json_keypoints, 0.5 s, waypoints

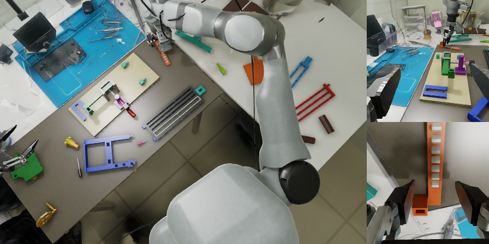R 668 -221 26, 21 -3 -98, 14 99 0, 51. L 526 328 213, 41 -90 -17, -91 -42 0, 79. Camera 98 34 1074, 22 -14 -96, -55 -84 0
{"right": {"points": [643.1, -217.4, 143.4, 663.3, -256.0, 26.1, 673.5, -185.5, 26.3]}, "left": {"points": [476.5, 435.2, 233.6, 480.5, 307.0, 213.2, 570.8, 348.2, 213.0]}}

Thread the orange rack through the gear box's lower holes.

{"right": {"points": [645.5, -217.8, 131.6, 666.2, -255.8, 14.4, 676.2, -186.9, 14.5]}, "left": {"points": [476.2, 435.1, 233.3, 480.0, 306.8, 213.0, 570.7, 348.2, 212.8]}}
